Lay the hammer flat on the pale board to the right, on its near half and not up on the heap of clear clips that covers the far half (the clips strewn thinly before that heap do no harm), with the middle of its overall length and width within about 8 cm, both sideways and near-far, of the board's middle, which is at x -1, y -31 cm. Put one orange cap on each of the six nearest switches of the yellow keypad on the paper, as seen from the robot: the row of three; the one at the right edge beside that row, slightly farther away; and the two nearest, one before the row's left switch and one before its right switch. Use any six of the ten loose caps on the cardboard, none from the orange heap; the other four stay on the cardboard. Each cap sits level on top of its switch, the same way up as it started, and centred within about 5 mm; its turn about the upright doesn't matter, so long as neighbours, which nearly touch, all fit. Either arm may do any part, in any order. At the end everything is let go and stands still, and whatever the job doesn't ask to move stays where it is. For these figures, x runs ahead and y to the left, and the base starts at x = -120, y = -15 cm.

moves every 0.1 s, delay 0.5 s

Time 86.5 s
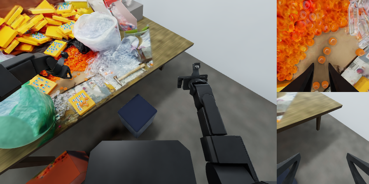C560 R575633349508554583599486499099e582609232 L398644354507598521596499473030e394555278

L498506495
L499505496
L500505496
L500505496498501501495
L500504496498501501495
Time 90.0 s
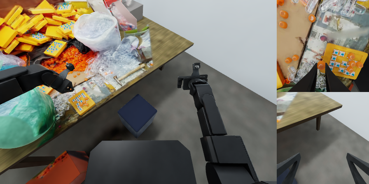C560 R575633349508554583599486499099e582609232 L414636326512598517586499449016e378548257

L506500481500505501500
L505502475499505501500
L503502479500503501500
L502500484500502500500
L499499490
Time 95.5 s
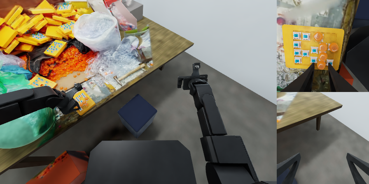C560 R575633349508554583599486499099e582609232 L423643305515598516576499435030e376549251

L500496500
L500493501
L502490501
L499481507501499500500
L495474514502497500500
L491477530503494500500
L487485540503492500500
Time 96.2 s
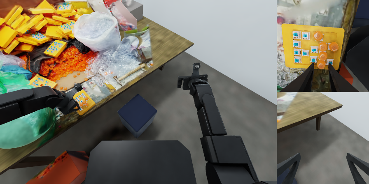C560 R575633349508554583599486499099e582609232 L423643305514598515576499435031e376548251

L484493544503490500500
L484498544502489500500
L485498544502489500500
L484496545502489500500
L483495545502489500500
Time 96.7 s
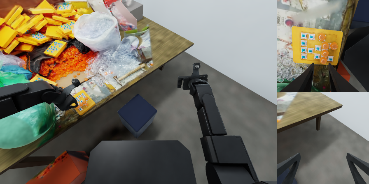C560 R575633349508554583599486499099e582609232 L422637308514598514578498438031e375546251

L483496545502488500500
L483497544502488500500
L484496544502489500500
L483496543501489500500
L483495543502488500500
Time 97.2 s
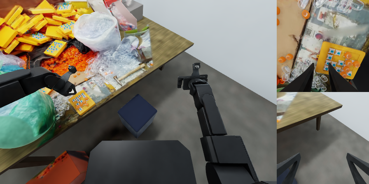C560 R575633349508554583599486499099e582609232 L415637326511598517587499451031e379549259

L488496529502492500500
L490498524501493499500
L489501524501493499500
L490500528501492500500
L493499525501493500500
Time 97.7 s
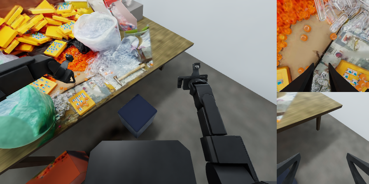C560 R575633349508554583599486499099e582609232 L408637344507598519594500466031e386552269

L493498520502495500500
L494498513501496500500
L496500507
L499502506
L501504506
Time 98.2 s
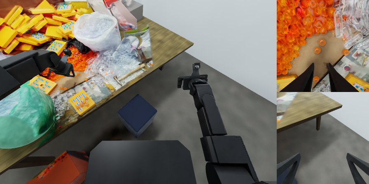C560 R575633349508554583599486499099e582609232 L404639354505598519597500476031e392554276

L501505505
L500506504
L500506504
L500504503
L500501502
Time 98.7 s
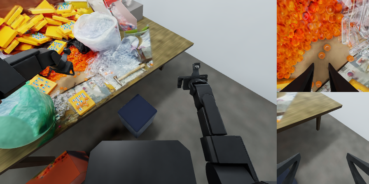C560 R575633349508554583599486499099e582609232 L402640357504598519598500480031e395555280

hold
hold
hold
hold
L500505502
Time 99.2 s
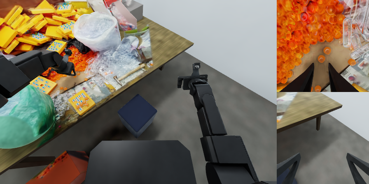C560 R575633349508554583599486499099e582609232 L402642358505598520598499480031e398556281

L501509502
L501512501
L500513499
L498511498
L498509498
L500506499
L501505498
L501504498
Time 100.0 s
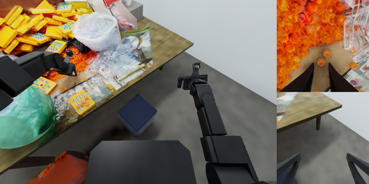C560 R575633349508554583599486499099e582609232 L403645359505598521598499480031e400557283

L500503499
L501502499500501500495
L501502499500501500495
L501502498500500500492
L501501500500500500492
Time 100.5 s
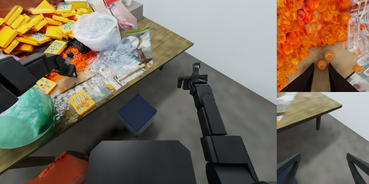C560 R575633349508554583599486499099e582609232 L402647359505598521598500481031e401558284

L502501500500501500492
L501501500500500500492
L501501500500500500493
L502500500500500500495
L502501500500500500495
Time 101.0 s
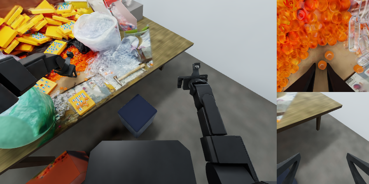C560 R575633349508554583599486499099e582609232 L402648359505598521598500480021e402558284

L501498500500501499506
L501496499
L499492500
L500488501
L496479500
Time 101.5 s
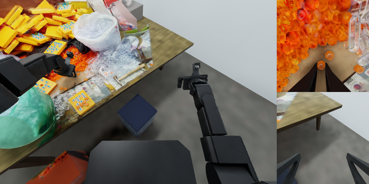C560 R575633349508554583599486499099e582609232 L402648359505598521598500480017e401558284

L494471499501498500500
L501472487502495500500
L511476477503492499500
L519485470501495497500
L522495466500495498500
L520493469501492498500
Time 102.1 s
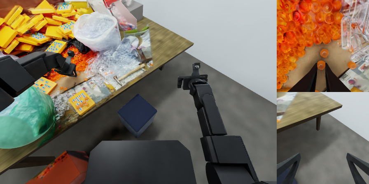C560 R575633349508554583599486499099e582609232 L404644358504598519598500479017e399557282

L520493466501493498500
L517495465501492499500
L518495464501492498500
L519495465500492498500
L517494465500492499500
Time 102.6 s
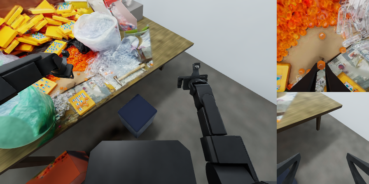C560 R575633349508554583599486499099e582609232 L407637347500598521600501496017e388556270

L518493466501491498500
L517494465501492498500
L516495465500492499500
L516494464500491499500
L517494466501491498500
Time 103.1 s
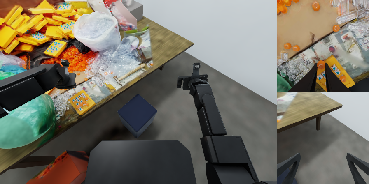C560 R575633349508554583599486499099e582609232 L415636330496598520599501513017e384558260

L511495479501496498500
L510498483500497498500
L507500484501494499500
L510503480500495499500
L512503482499496498500
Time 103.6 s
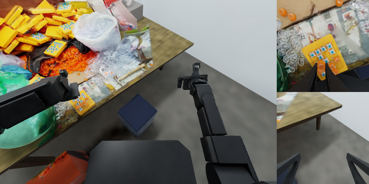C560 R575633349508554583599486499099e582609232 L422635314492598520595501531017e382562253

L511500488500497498500
L506503494
L504506497
L501507499e503509493
L499508499e503509493
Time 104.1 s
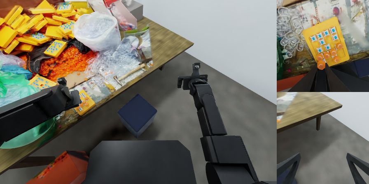C560 R575633349508554583599486499099e582609232 L426636305491598519592501540017e383565249

L497510498
L496509499
L496506500
L496504499
L497502499
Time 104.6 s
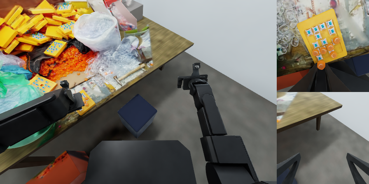C560 R575633349508554583599486499099e582609232 L429637303492598520592499540017e384569247

L496502499
L496502499
L496502499
L497502499
hold
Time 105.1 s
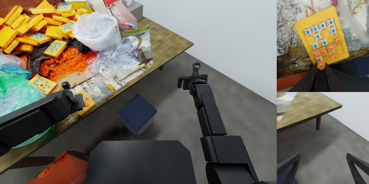C560 R575633349508554583599486499099e582609232 L429640303492598520591500540017e385570246

hold
hold
hold
L500502499
L500504498
L500506498
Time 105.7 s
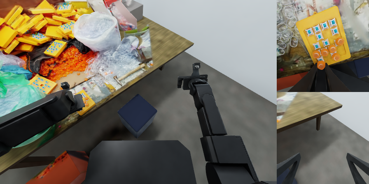C560 R575633349508554583599486499099e582609232 L428640302492598519591500542017e385570246

L501508499
L501506500
L501505500
L501503501
L501502500
L502501500
hold
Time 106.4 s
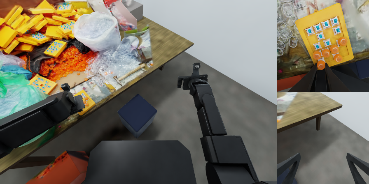C560 R575633349508554583599486499099e582609232 L427642302491598519591500542017e385571245

hold
L501500500500500500515
L501500500500500500515
L501500500500500500510
hold
hold
